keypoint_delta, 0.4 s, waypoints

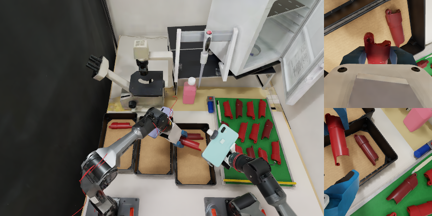R 201 849 332, -31 75 58, 63 -29 72, 45. L 86 879 397, 37 92 16, 37 -31 88, 36. Camera 1007, -2 83 56, 100 2 0

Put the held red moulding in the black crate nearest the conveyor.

R541512487515497525545499506 L516508513485512484506496488
